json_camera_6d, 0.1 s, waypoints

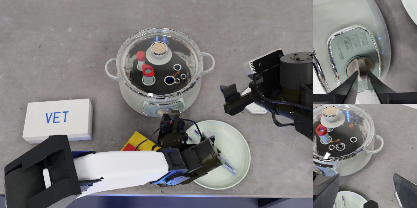R 180 -48 613, -35 -31 89, 89 -40 21, 71. L 23 38 729, -16 -60 79, -11 80 59, 11. Camera 754, 0 -47 -88
{"right": {"position": [0.180, -0.048, 0.613], "rotation": [-0.286, -0.866, -0.411, 0.892, -0.397, 0.215], "gripper": 0.071}, "left": {"position": [0.023, 0.038, 0.729], "rotation": [0.980, -0.007, 0.197, -0.112, 0.803, 0.585], "gripper": 0.011}}

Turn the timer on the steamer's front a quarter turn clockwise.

{"right": {"position": [0.179, -0.054, 0.608], "rotation": [-0.285, -0.855, -0.432, 0.892, -0.402, 0.208], "gripper": 0.072}, "left": {"position": [0.026, 0.038, 0.730], "rotation": [0.980, 0.003, 0.199, -0.120, 0.808, 0.577], "gripper": 0.009}}
